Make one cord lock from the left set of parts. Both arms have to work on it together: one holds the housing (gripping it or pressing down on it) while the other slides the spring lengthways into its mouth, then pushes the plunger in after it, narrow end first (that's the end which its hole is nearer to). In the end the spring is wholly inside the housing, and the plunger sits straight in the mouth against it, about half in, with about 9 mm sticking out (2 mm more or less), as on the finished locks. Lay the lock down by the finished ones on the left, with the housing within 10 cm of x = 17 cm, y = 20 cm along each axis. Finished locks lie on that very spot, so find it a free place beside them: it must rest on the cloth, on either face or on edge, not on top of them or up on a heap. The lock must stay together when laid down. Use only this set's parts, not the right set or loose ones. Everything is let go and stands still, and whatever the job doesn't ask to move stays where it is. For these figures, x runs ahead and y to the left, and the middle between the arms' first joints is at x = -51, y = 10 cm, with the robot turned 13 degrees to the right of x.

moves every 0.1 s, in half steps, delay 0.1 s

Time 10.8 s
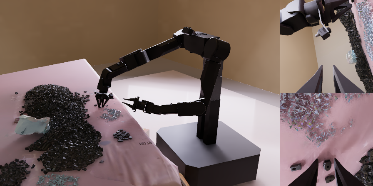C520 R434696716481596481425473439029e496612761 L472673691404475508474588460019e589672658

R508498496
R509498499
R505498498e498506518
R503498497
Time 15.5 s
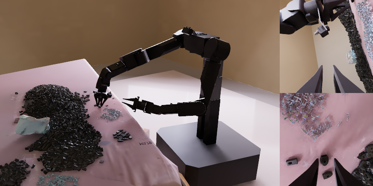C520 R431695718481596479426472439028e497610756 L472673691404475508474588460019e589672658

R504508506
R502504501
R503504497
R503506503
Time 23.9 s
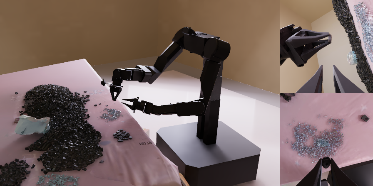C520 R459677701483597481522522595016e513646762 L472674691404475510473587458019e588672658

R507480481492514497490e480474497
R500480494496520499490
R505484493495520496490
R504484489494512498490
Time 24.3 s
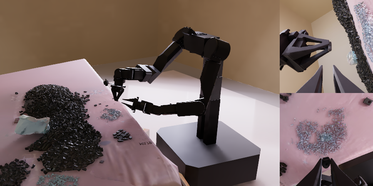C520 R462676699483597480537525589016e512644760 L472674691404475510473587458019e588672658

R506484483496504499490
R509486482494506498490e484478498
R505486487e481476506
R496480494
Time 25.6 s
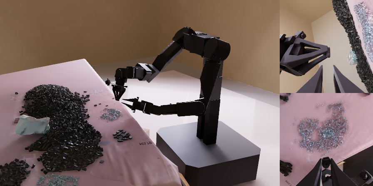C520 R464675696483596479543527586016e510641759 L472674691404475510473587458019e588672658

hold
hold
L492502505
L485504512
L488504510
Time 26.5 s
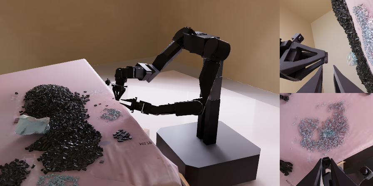C520 R464675696483596478543527586016e510641759 L469675693404475510474586457019e585671659

L490500511
L489500513500500500495
L490498511500500500495
L493500508
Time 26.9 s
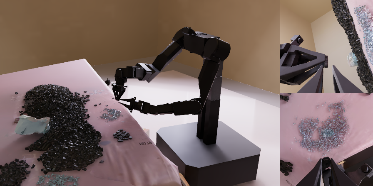C520 R464675696483596478543527586016e510641759 L467675693404475509474586457015e583670660

L495500507
L497502508
L499500508
L500500506
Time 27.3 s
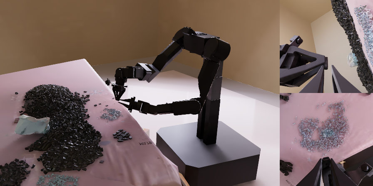C520 R464675696483596478543527586016e510641759 L466675694404475509474586457014e582670660

L500498506
L500498506
L500498506
L501498504
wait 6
L499500504
L498498506
L498498506499500502487
L498496506499500502487
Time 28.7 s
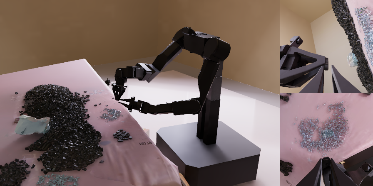C520 R464675696483596478543527586016e510641759 L466675694404475509474586457010e582670661

L497500501500502500495
L497500501500502500495
L498500499500500500495
hold
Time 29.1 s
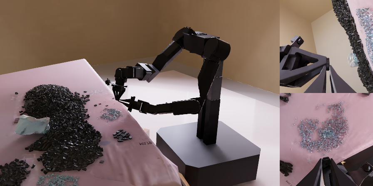C520 R464675696483596479544527586016e510641759 L466674695404475509473586457006e582670661

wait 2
R500500500500500500514
R500500500500500500513
R500500500500500500511
L499502496
L500502494
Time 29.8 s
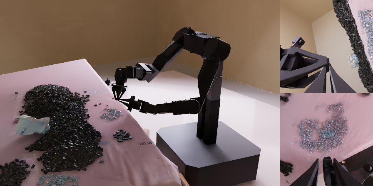C520 R464675696483596479544527586026e510641759 L466674696404474510473586457006e581670661

L500502494
L500502494
R489500507 L500502494
R480500514 L500502494
R471498528503490499500 L499502496
R462500541506480500500
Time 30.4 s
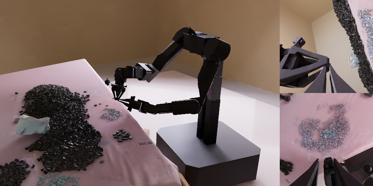C520 R463675696485596477540527587027e509641761 L466674696404474509473586457006e581670661

R457502561511476504500 L502502494503506497495
R468506559512468502500e463460567 L504502489506512494495
R478508554512464502500e466458571 L506498479506518494495
R470496564514464509500 L509494469507522492495
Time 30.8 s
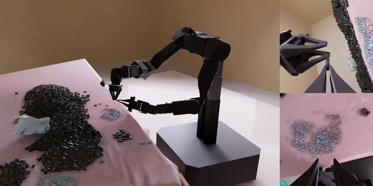C520 R458677705492597479520523595027e505637771 L466676696404478516474589462006e582670660

R483496551509464505500 L508492467509520493495
R493506549509462503500 L508482473510520495495
R497510548510462502500e483464560 L506482479510522495495
R498514552510464502500e482458562 L505480474510522497495
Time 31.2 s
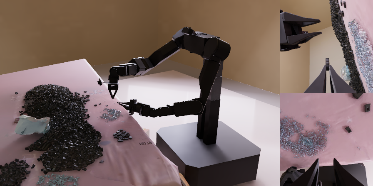C520 R456678715495598482492517598027e502632783 L468678692406485531477594473006e583668653

R489508560514462507500 L507484470508522495495
R496506552509464503500 L505492468509522493495
R504514548509462503500 L507494469509520493495
R504518546510462502500e491462543 L505498470509520493495
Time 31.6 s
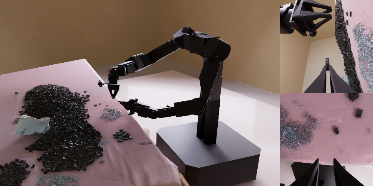C520 R455681725498599488465510593027e500627793 L469675689413486547477596486006e583665647

R506526549511464500500e491460537 L505502468508520490495
R496520552513464505500 L503504463506518489495
R495510532507480505500 L502500471504510495495
R497516526508484503500 L501504475504506495495
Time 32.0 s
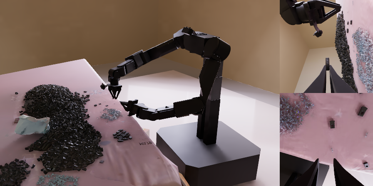C520 R457686732501600493442506581027e499622800 L471675685421487560481598495006e582662643

R499520521506478502500e492474505 L504504482507510492495
R497522525508482503500e490470505 L502504477505510493495
R488512534509490503500 L498498476503506497495
R487510523506492502500 L497500478503504497495
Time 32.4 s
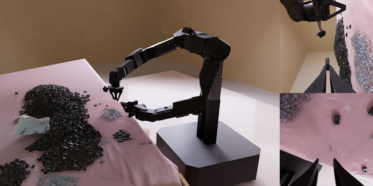C520 R459690734501600495430504571027e498619801 L472675684426488566485599501006e581660642

R491512518506490502500 L501500481503504497495
R490514516506492502500 L501502481501504496495
R490512516506492502500e492480493 L501500481501504496495
R490512511506492502500e491476490 L499498480503502497495
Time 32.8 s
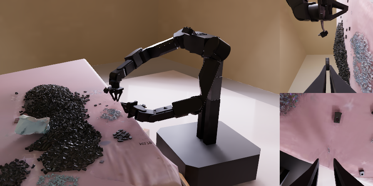C520 R459693736501600497425503566027e498618801 L472675683429488570487599504006e579659641

R490508511506492502500 L500500483503502497495
R488504509 L499500485
R493502508 L498500487
R494500506 L498498487
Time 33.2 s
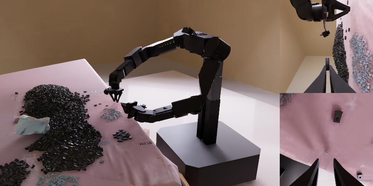C520 R458694737501600499422501562027e497616800 L472676682431489571489599505006e579659640

R494500506 L498498487
R494500506 L498498489
R494500504 L499498491
R494498504 L499498496
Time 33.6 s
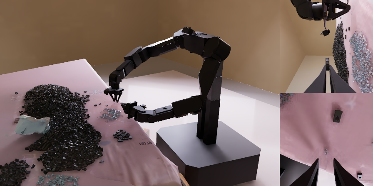C520 R458695738501600499422501562027e497616800 L472675681430489571489599505006e579658640

R495498502
R496498501
hold
hold
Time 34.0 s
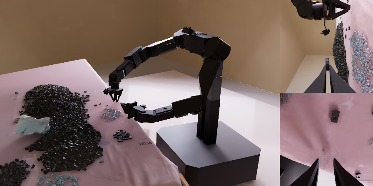C520 R458694738501600499422501563027e497616799 L472675680430489571489599505006e579658640

hold
R498502499
R499506497
R502510494
R505512491
R508512490
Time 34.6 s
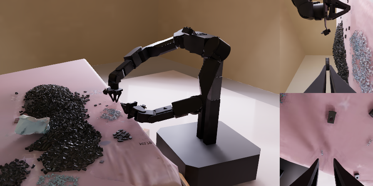C520 R457695738500600500422500563027e497616799 L472675680430489571489599505006e579658640

R507514492e497496486
R506514494e496492488
R506508496
R503502492
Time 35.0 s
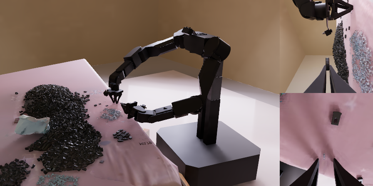C520 R457697738500600500422500562027e496615797 L472675680430489571489599505006e579658640

R505502493
R505502493
R505502493
R505502493
R505500493
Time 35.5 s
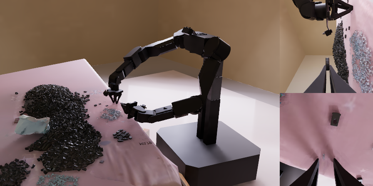C520 R457697737500600500422500563027e496615797 L472675680430489571489599505006e579658640

R503500497
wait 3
R503500499500500500489
R504500501500500500489
R506502502500500500494
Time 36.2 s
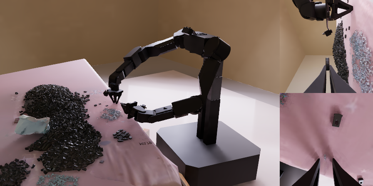C520 R457697737500600500422500563019e496615797 L472675680430489571489599505006e579658640

R505502504
R507504505
R505508504
R505508504
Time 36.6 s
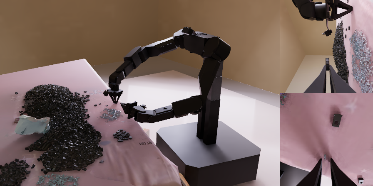C520 R457697737500600500422500563015e496615797 L472675680430489571489599505006e579658640

R502508507
R502506507e498492499
R502504505e498492499
R506508506
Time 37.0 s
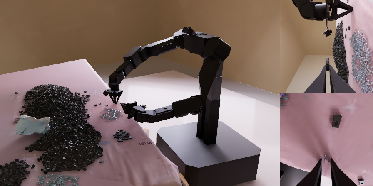C520 R457697737500600499423500563015e496615797 L472675680430489571489599505006e579658640

R502504505
R501504504
R503504503
R503504503
